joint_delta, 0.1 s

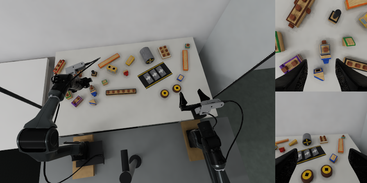R joints 3 0 1 -1 11 4, 196 -276 201, 99 10 -13, 9 -99 -8, 94. L joints -8 85 -57 1 47 -22, 326 280 129, 30 -3 -95, 25 -96 11, 53. Camera -46 -5 908, 37 -2 -93, -9 -100 -2

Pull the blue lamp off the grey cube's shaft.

L487594411500581468499
